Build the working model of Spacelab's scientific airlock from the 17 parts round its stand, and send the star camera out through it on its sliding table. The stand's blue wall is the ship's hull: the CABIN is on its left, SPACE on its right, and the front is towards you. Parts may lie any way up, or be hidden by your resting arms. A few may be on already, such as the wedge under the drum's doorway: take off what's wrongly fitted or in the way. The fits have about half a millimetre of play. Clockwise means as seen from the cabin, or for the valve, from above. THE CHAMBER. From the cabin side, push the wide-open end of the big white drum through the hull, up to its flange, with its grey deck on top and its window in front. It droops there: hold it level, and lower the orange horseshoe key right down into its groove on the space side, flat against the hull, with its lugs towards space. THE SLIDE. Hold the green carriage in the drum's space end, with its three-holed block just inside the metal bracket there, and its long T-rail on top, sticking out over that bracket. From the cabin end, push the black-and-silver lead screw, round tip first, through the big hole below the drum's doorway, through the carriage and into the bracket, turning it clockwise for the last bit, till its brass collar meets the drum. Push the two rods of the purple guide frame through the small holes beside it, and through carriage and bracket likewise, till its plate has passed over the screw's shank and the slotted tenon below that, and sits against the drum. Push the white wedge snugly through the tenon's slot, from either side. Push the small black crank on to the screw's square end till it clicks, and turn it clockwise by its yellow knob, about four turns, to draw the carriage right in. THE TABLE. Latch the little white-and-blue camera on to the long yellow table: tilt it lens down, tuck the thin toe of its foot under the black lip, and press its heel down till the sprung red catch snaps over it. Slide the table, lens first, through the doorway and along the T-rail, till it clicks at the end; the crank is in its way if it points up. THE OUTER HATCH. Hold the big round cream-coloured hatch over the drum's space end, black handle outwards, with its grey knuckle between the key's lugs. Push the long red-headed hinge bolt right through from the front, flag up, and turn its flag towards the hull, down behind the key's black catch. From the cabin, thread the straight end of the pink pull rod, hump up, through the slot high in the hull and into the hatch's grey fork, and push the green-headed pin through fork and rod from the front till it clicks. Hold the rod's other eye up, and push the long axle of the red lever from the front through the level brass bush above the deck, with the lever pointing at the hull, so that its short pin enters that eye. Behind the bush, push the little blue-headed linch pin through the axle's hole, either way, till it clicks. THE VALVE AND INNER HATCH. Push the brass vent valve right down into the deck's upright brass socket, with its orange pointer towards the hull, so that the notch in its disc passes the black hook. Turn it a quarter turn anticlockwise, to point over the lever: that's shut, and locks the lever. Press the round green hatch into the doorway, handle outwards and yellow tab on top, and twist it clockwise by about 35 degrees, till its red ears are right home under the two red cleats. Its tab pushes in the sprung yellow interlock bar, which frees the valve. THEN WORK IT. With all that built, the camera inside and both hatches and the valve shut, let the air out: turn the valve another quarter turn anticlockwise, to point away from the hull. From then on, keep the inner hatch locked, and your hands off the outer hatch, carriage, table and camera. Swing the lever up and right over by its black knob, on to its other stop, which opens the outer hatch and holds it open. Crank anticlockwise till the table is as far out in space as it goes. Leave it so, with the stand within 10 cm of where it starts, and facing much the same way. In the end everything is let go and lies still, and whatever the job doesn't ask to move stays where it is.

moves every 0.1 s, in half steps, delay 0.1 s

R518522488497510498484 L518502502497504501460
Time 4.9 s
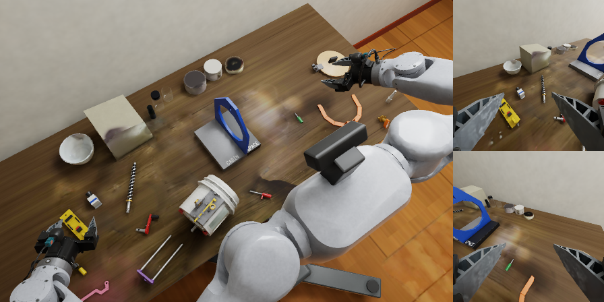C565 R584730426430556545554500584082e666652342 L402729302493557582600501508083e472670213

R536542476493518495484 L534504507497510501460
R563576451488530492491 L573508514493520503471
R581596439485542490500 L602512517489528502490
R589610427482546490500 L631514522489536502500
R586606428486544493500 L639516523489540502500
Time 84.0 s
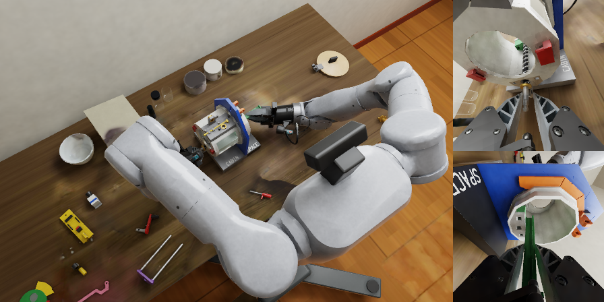C565 R517758400400501498499400499016e618690382 L478766369539570560556533424018e463646314

L503484507429502441500e476544481
L506476509438498443500e480558486
L506470512457498456482e488546492
L504472512480498472482e493528495
L502490508498500492493
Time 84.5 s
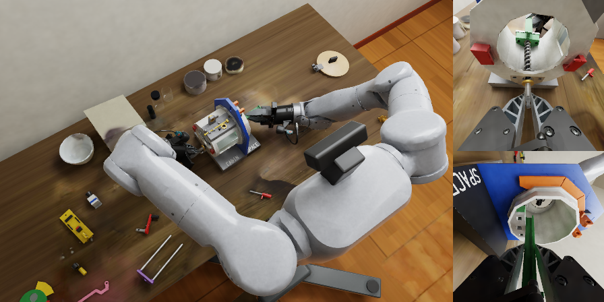C565 R517758400400502498498400499016e618690382 L478765369560574531559486420008e461650312

L503492507502500497493
L503492507503500499493
L504492508524500514493
L504492508546502532493
L508490503551500535493
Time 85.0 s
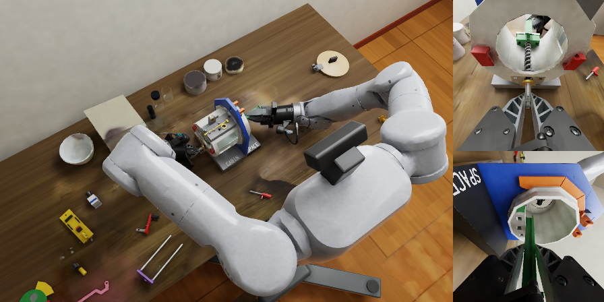C565 R517758400400502498498400499016e618690382 L478765370552574544559506420008e461649312

L509490501551500535493
L512490501553500536493
L512490501556502538493e493516495
L512492501559502541493e482540488
L514492500562500537493
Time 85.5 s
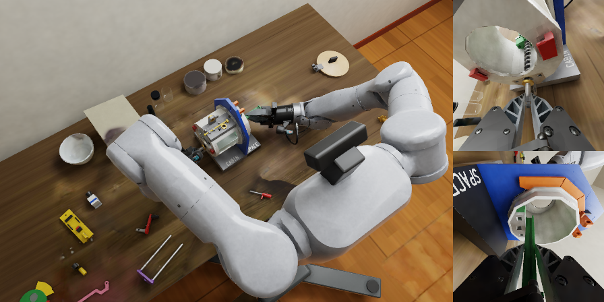C565 R517758399400501498499400499016e618690382 L477765371528561575546560434007e463646314

L516496499535500519493
L515498496509500501493
L512496501
L512496501
L512496501
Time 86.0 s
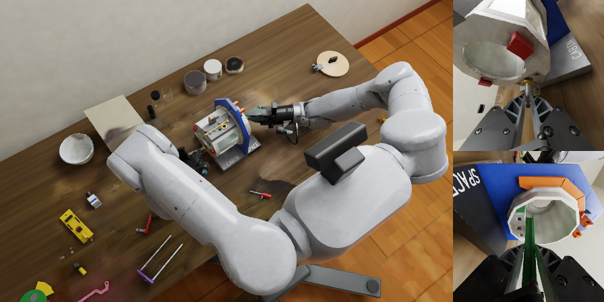C565 R517758399400501498499400499016e618690382 L477764370521551583540573445007e462652314

L512496501
L512496501
L512496501
L512496501501502498514
L512496501501502498510
L511496502501502498507
L500500500
hold
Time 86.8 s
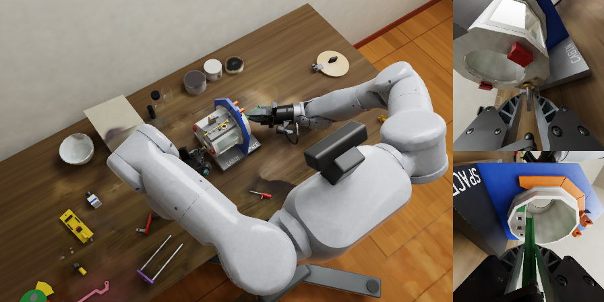C565 R517758400400501498499400499016e618690382 L479764370523550584540573445017e462652314

hold
L498502499488500489500
L498502499475500480500
L493496503452500467500
L496494502435500453500
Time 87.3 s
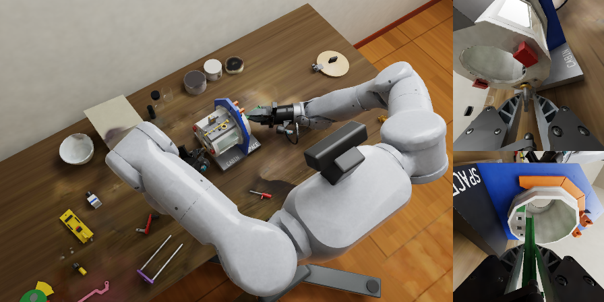C565 R517758400400501498499400499016e618690382 L480765370531561573551554433017e462649313

L496490502426500445500
L499488502419500437500e479520478
L503482507429500441500e476540481
L507476507438498443500e482554488
L508472510459496457482e488544492
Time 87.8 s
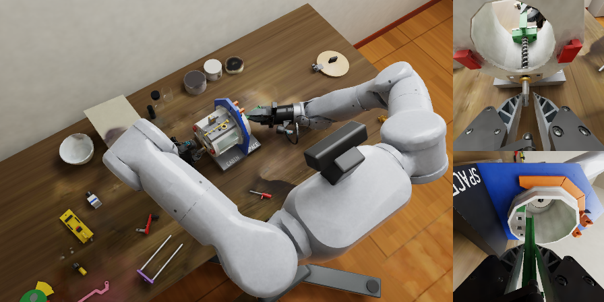C565 R517758400400502498498400499016e618690382 L479767368552576538559500419018e462647313

L505476511479498474482e493526495
L503490507498500492491
L503492507502500497491
L503492507504500498491
L504492508524500514491
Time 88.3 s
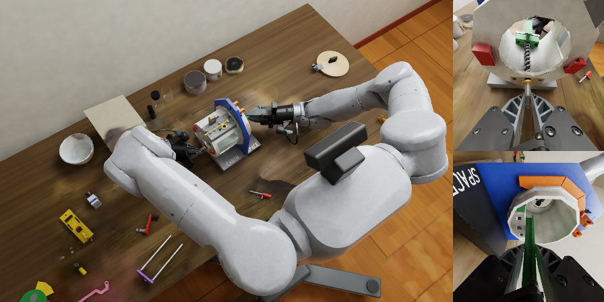C565 R517758400400501498499400499016e618690382 L479765368560573532560486421009e461650312

L503492509546500532491
L508490503550500537491
L509490501550502537491
L510490500553502536491
L512490501556502538491e496518499
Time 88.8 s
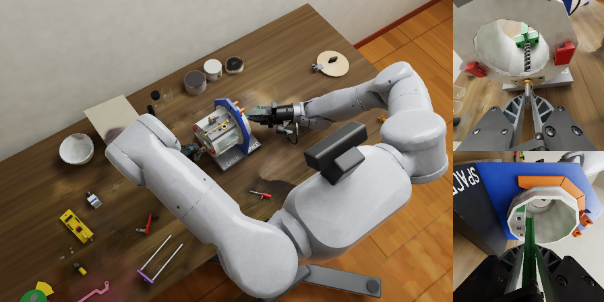C565 R517758400400501498499400499016e618690382 L478765370536569562555538426009e463645314

L512492501558502540491e484540491
L513492499559500538491
L514496497534500518491
L512498496509500501491
L510498500
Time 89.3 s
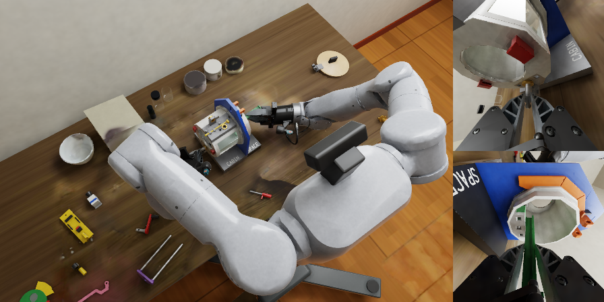C565 R517758400400501498499400499016e618690382 L479764370521551583540573445009e462652314

L510498500
L510498500
L510498500
L510498500
L510498500
L510498500499502497514
L509498501499502497508
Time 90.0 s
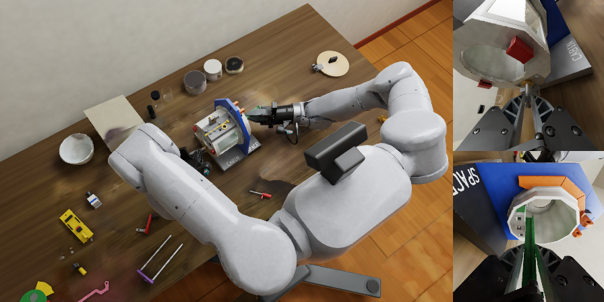C565 R517758400400501498499400499016e618690382 L479764370521551584540573445011e462652314

L507498500501502498505
hold
L497502498
L496502499
L497502498488500492500
L498500499478500483500
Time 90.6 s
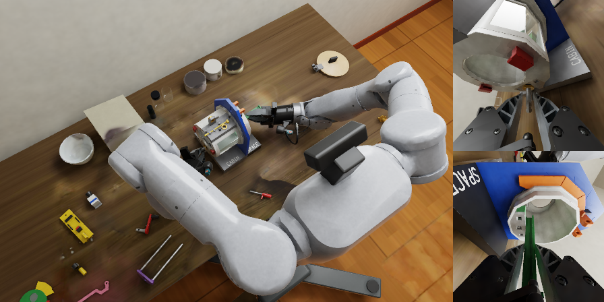C565 R517758400400502498498400499016e618690382 L481764370524553581543570442018e463650314

L495494504457498468500
L496496502438498453500
L498490503430502447500
L499488504424502441500e480512479
L505484506435500446500e478530480
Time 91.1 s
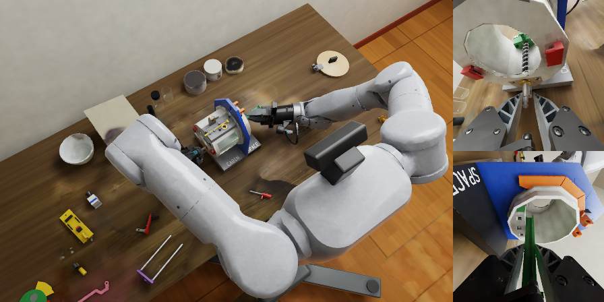C565 R517758400400502498498400499016e618690382 L479766369542574553558524422018e463644314

L506478509444498447500e479544485
L505476511467498463482e487534491
L501482513486498481482e493520495
L504492505499500494492
L504494505501500498493
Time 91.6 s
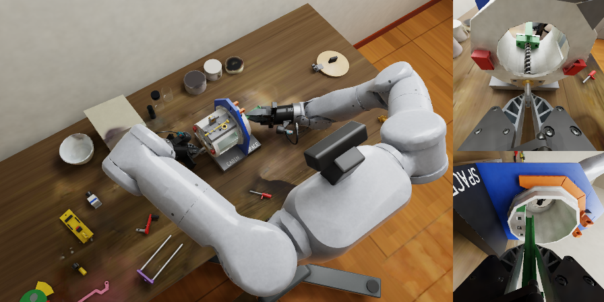C565 R517758400400501498499400499016e618690382 L479765369557574535561491421008e461648312

L504494505501502498493
L505494506523502513493
L505494506545502531493
L509492501547500534493
L510492500547500534493
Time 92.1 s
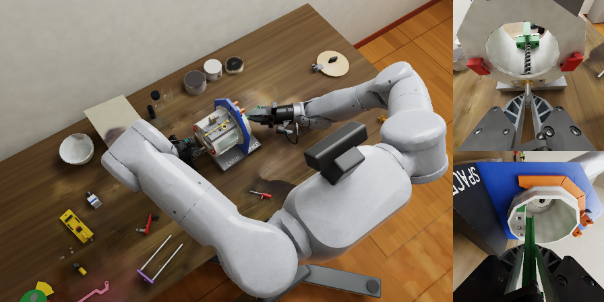C565 R517758400400501498499400499016e618690382 L479765370544572553559521422008e462645313

L510494500548502536493
L512494501551502535493e496522502
L513494502553502536493e485544494
L514494500552500533493
L514498500528500516493
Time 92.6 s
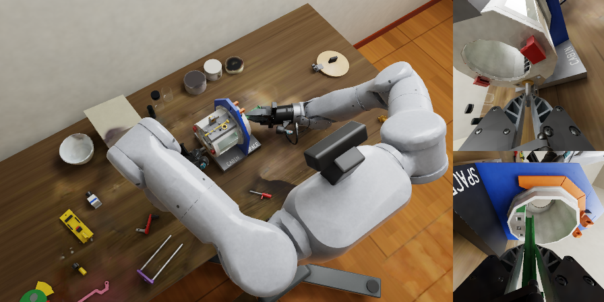C565 R517758399400501498499400500016e618690382 L478764370521553582541572444007e463648315

L516500499507502500493
L513498502
L512498501
L512498501
L512498501
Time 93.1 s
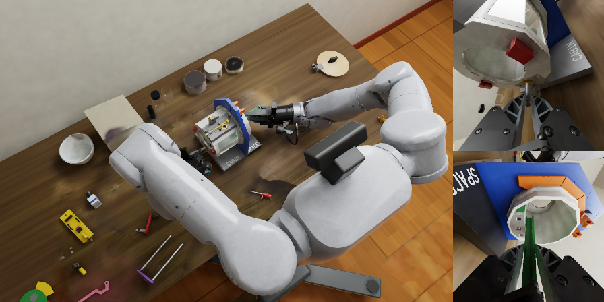C565 R517758399400501498499400500016e618690382 L479764370520550584540574446007e463652314

L512498501
L512498501
L507498500
L503498499500502500493
R500500500 L498500499
R500500500500500500514 L500500500500500500514
R500500500500500500513 L500500500500500500513
R500500500500500500510 L500500500500500500509
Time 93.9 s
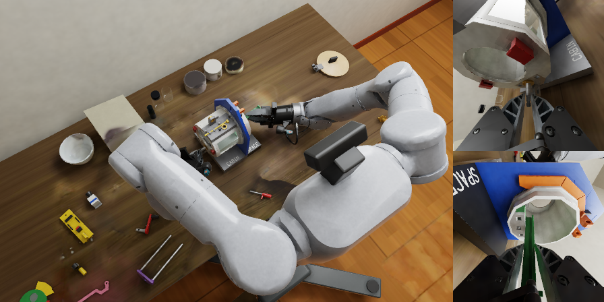C565 R517758400400502498498400499027e618690382 L479764370520551584540574446018e462652314

R496498495
R496500495
R498500496
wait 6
R507500500 L499496494
R514500500 L496492488
R532500500 L494486474
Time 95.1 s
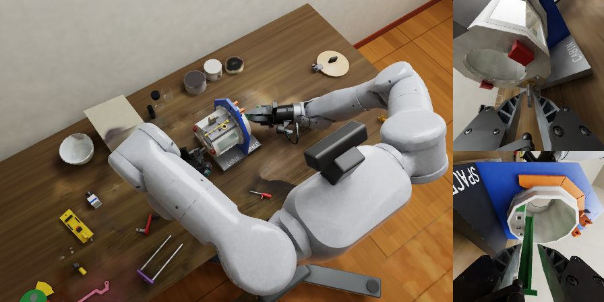C565 R518757400400501498499400499027e619689382 L479763369521550584540574446018e462651313

R543502501 L491482467
R549504502 L482482449497498498540
R549502502 L475482434495496494540
R563502507493502493500 L460488402486494485540
R574504512485502487500 L449492380479492481530e456464419
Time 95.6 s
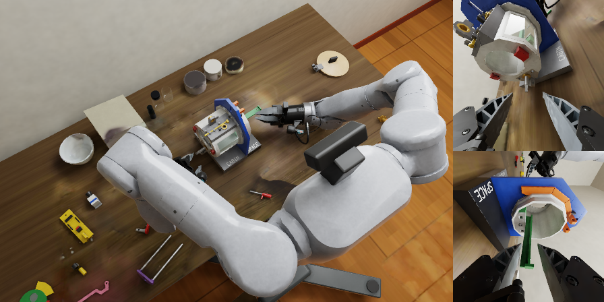C565 R529757399400502498498400502027e626685381 L475759354523553582546568443064e458646306

R606504526467506470505 L436494367476488481518e455462406
R629500538452510457500 L436490367479484478506
R647492547450516453500 L437492365476486479500
R649492551450520453500 L437494362475486480500
R649490549450526453500 L436494367475486483500e484476421
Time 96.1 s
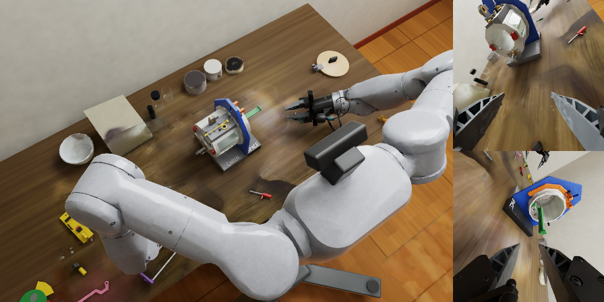C565 R560760406408538497465418545032e643670375 L460757320527564571564544436081e451638289

R649490549454530451500 L441496367475486483500e485482419
R648490546454536451500 L449494404484486489500
R655490546454542451500 L463498433489492495500
R662490546456548448500e540472449 L483498469495496497500e497494466
R667490547457552446500 L492500487e497490462
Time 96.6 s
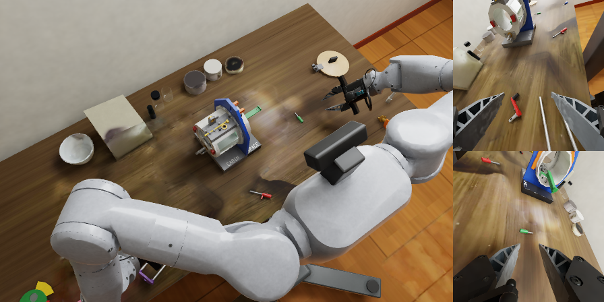C565 R597762415433574498458464583032e654660365 L451756297530572563572527436081e449636278

R656488549466554450500 L496498502
R645490546474554453500 L498500503
R641492541478556454500
R641494541483558454500 Le500492464
R640496540487558455500 Le501490457
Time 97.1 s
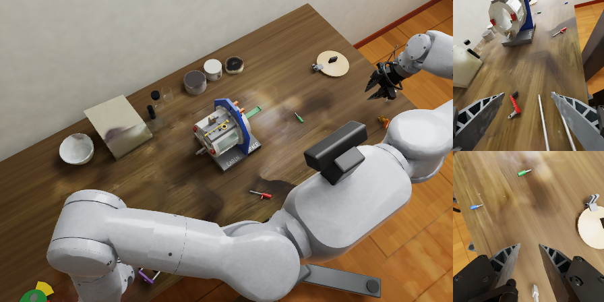C565 R636761425472596500500500600032e657657361 L451757297529572563572527436081e448635274

R640498540490558454500 L497496505
R602498531495544465500
R569498523500530476500
R531498512501514488500 Le502494465
R511500502 Le502494465
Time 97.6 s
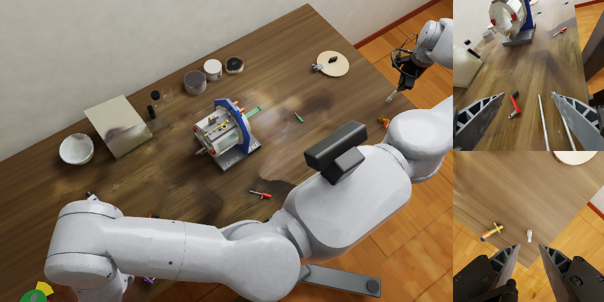C565 R660760432500600501535500594032e656658364 L451757297529572563572527436081e448634269

L497498505
hold
hold
hold
L496500499e501498496
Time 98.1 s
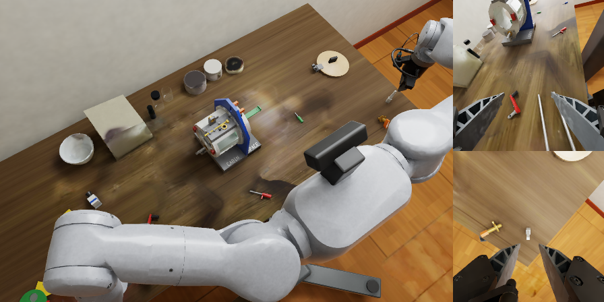C565 R660760432500600501535499594032e655658364 L451756298529571564573527437081e449633266

L489496495498500503500e503494492
L480492491498500506500e503488488
L471486485498500506500e505484482
L463484477497498508500e509482477
L452480472495496511500e512478469
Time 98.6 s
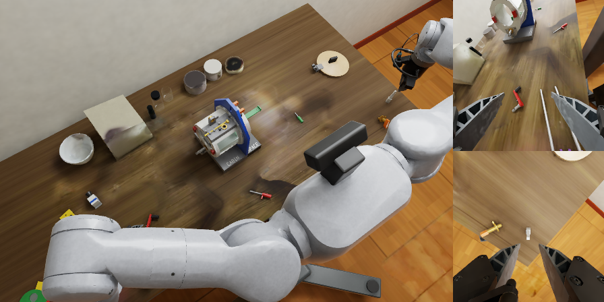C565 R660761432500600501535499594032e655658364 L445754295525574563571530437081e450630262

L448476467494496513500e513476463
L442472465495494514500e517476458
L440472456497494512500e517478454
L439472451495492511500e521480449
L442472446495490511500e524482444
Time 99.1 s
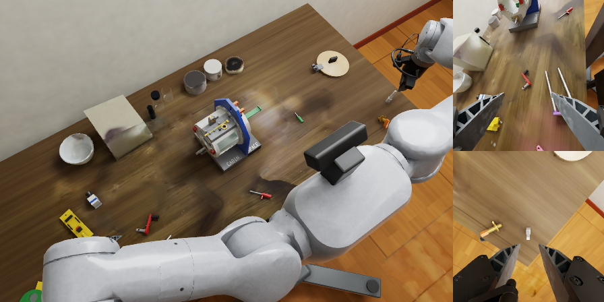C565 R660760432500600501535499594032e655658364 L431748284514579559571533438081e454625252

L446472441495488511500e526486440
L454476437494488508500e529490437
L458480437495488507500e530498435
L467486439497486505500e530506435
L476494440499486502500e530512435
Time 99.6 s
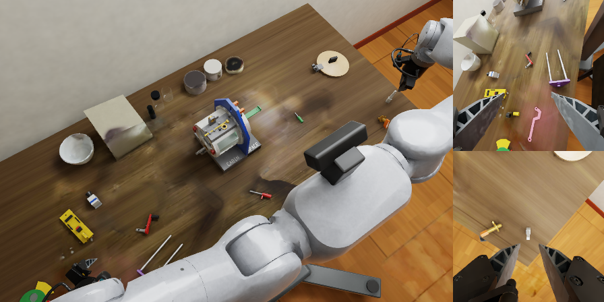C565 R660760432500600501535499594032e655658364 L420742267503583555575535443081e461623237

L486502442498486499500e529520437
L495510448498486496500e526526440
L502516458500488493500e524534444
L508524464501490491500e521540449
L514528473502492489500e519546455
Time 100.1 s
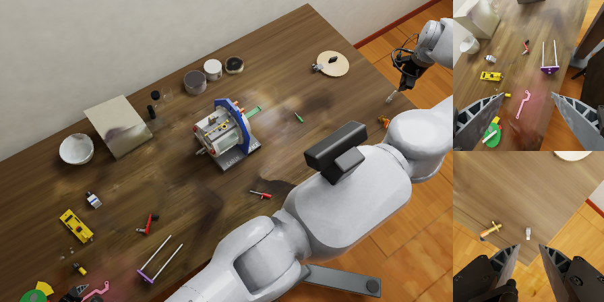C565 R660760432500600501535499594032e655658364 L419745253501585553582529451081e467630223

L519532484503494488500e516548460
L521536495505496486500e511552466
L523536501503498485500e509552472
L523536509503500485500e505552479
L523532516505502486500e503550485
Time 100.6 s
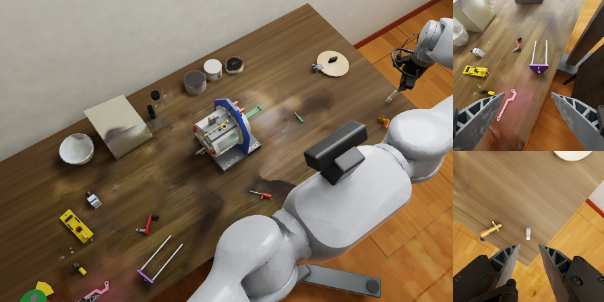C565 R660760432500600501535499594032e655658364 L426754250511583554587519454081e470641215

L524530521503504485500e500548490
L522528525503504485500e496546495
L518524530503506488500e493544500
L517520529503508488500e493540503
L515514527502510489500e491536506
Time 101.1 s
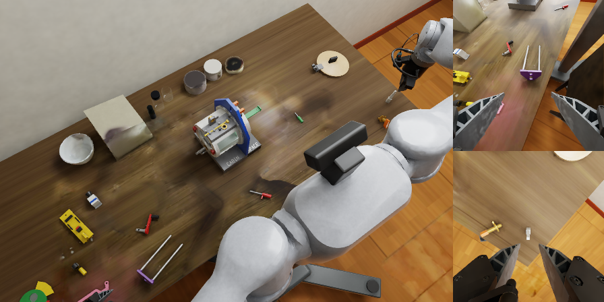C565 R660760432500600501535499594032e655658364 L432761254524580555586508450081e470652214

L509510526501508491500e490530508
L507508525500508490500e489526509
L506506523501508491500e489524509
L504502522502508494500e492520509
L503502517501506496500e493514507
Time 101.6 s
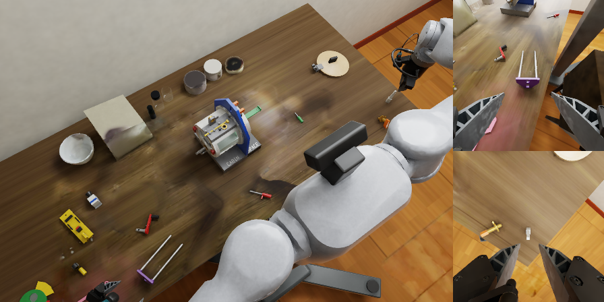C565 R660760432500600501535499594032e655658364 L435763259534578553583502444081e468658215

L501500513499506497500e493510507
L502500508e494508505
L501500506e498504503
Le498504503
hold
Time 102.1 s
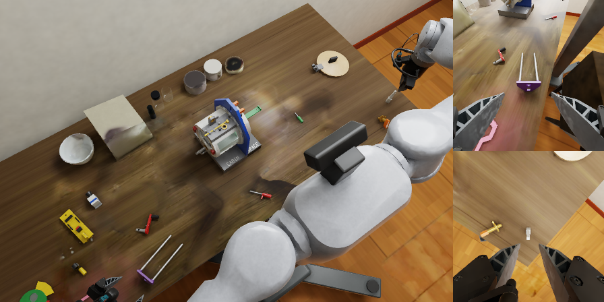C565 R660760432500600501535499594032e655658364 L435763261536577552582500442081e467660216

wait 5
R500502500500500500492 L502502501
R500506500500500500492 L502504504
R498512499498498499495 L503508507
R498518499 L506512509499500497500
R496520499 L509514508
R497520498 L506514509
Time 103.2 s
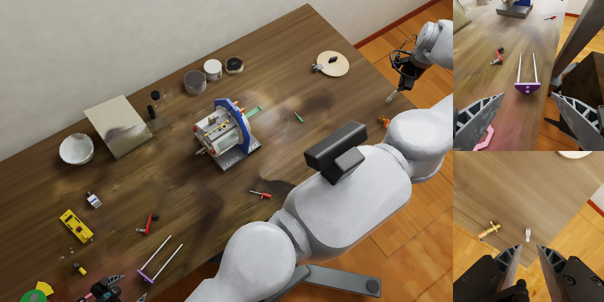C565 R660763432500600500534500594024e654659366 L436765263538577551581499442081e466660218

R497520498 L506514509
R498522499 L508514510
R498522499 L508514513
R497520498497498501500 L508514513
R497520498 L509514511
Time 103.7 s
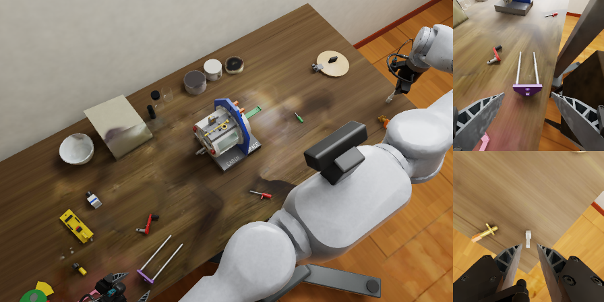C565 R659768432500600500534500594024e652660368 L438769265537577551581499442081e463660220

R498522499 L509514511
R499522497 L509514511
R498520496498496499500 L509514511
R497514498 L509514508
R497510501 L509512508
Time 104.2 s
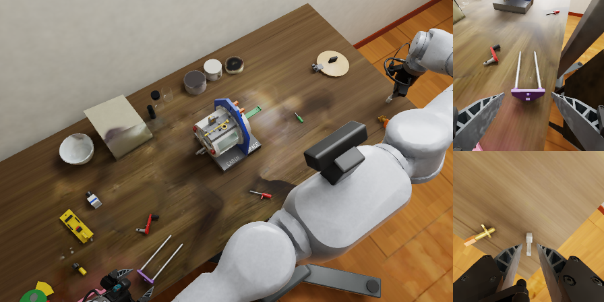C565 R659773432500600499532501595024e650662370 L440773268537577552581499442081e461660223

R500506500 L507510505
L505506503
R498502499500500500476 L502504501498500499460
R498502499500500500476 L499500502500500500460
R498502499500500500490 L500500500500500500460
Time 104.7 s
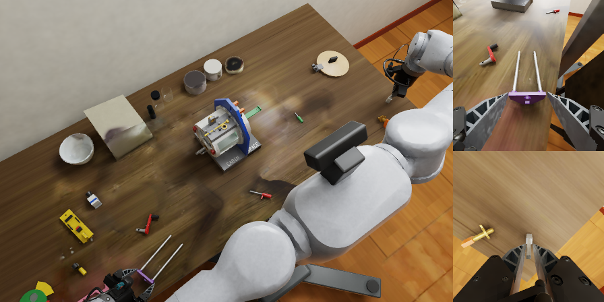C565 R659773432500600499532501595005e650662371 L441774269538577551581499442062e459660225

L500500500500500500460
L500500500500500500460
L500500500500500500460
R500496500 L500496500
R500492500 L500492500
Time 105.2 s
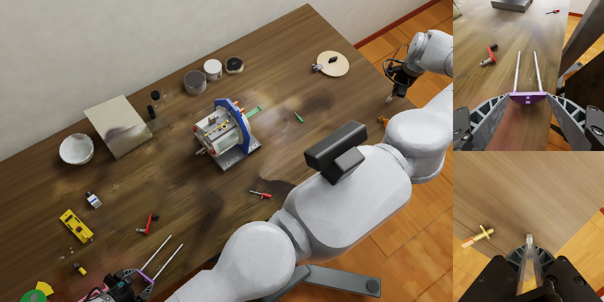C565 R659773432501600499532501595005e650662371 L441774268538577551581498441062e460660224

R500486500 L499486502
R501480503 L498480503
R501484503 L498486503
R501492503 L498494503
R502496501
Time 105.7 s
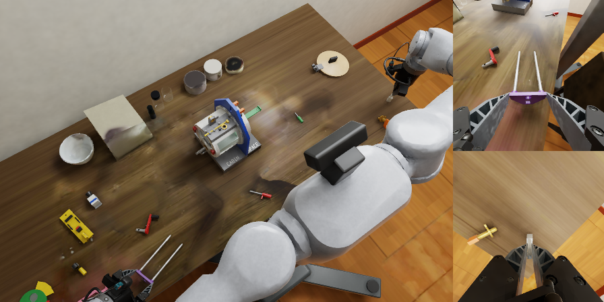C565 R658771431501600499532501595005e651661369 L441771268538577551581499442062e462660221

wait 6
R476494493500498507496 L504488519504502498490
R450488485500496514496 L507476539507506497490
R408478471501492527495 L512464586513510495490
R377470460501488537495 L516460618516514494490
R365466453503486541495 L513466640516516494490
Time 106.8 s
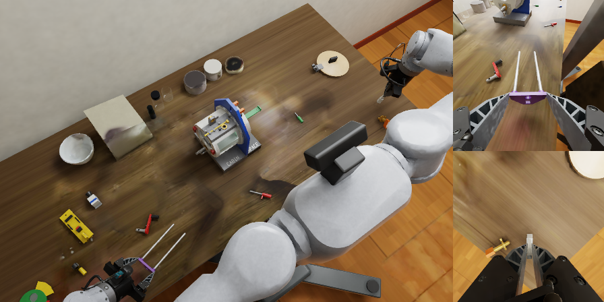C565 R641767426483599498526506596005e655659364 L443765283544572554577500437062e459660227

R367466450504486539495 L507472645513516495490
R368470448504484539495 L499480643507518493490
R366472447506484538495 L493482641506518492490
R368476446504484537495 L500496638503520492490
R367476443504484537495 L508506641502520494490
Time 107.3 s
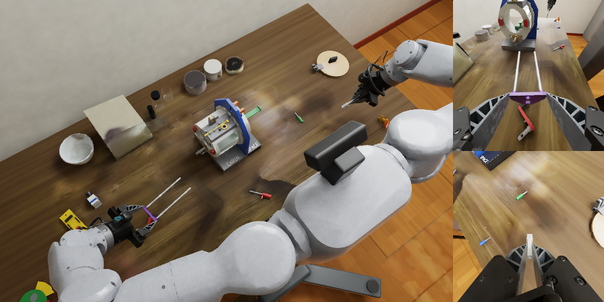C565 R606759413450587498509508599005e659656358 L443759320556563554568501427062e448660252

R367478443504484537495 L523520632502518494490
R364478440503482538495 L536528624502516494490
R364478440501480542495 L541526589501512496490
R363478438499478543495 L540518562499506497490
R367480436500478546495 L527510531
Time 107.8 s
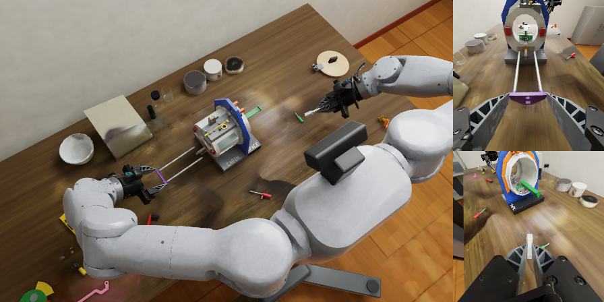C565 R571752400423563491491504600005e656658362 L451763346565560547559499420062e446668277

R366478434499478548495 L518502520
R399488445497482537495 L509500508
R429492459497486525495 L505500503
R466500479499494512495
R490504490
